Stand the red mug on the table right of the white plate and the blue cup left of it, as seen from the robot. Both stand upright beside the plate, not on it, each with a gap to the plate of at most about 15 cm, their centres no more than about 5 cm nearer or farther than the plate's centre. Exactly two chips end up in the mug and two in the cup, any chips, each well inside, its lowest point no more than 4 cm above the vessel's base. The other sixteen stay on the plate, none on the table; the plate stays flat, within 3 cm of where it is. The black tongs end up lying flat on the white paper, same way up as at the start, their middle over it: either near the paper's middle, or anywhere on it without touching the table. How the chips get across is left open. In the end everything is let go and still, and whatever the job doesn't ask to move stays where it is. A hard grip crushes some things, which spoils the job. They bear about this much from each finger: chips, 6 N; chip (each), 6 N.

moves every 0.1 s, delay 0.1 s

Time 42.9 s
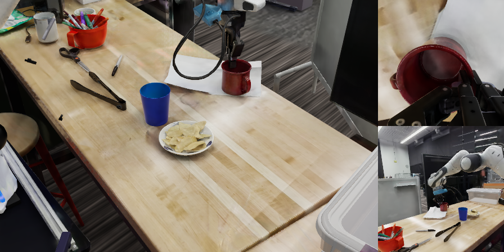C537 R528659538503599486475514596008e432561480

R503479502
R503466502
R502456500
R499461497
R496469494
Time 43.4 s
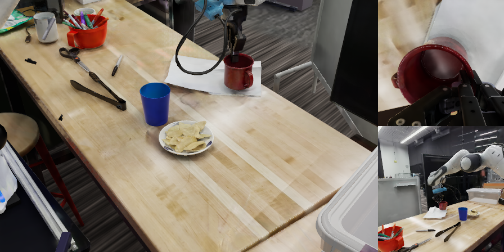C537 R530654540505599488475513596008e432561479

R495478492
R494485491
R494487491
R495487491
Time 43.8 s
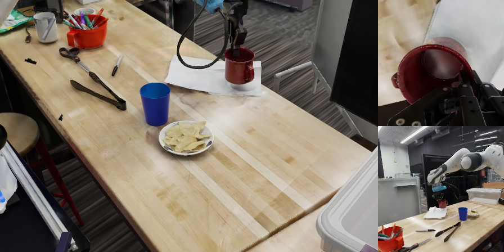C537 R530651540505599488476513596008e432560479

R496487493
R497489495
R498493498
R499498499
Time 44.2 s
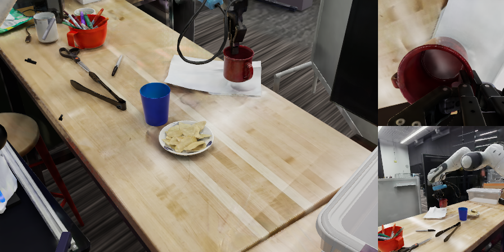C537 R529648538503599486476514596008e431559479

hold
R500503500
R500503500
R500503500
R500503500
R500503500
R501503500
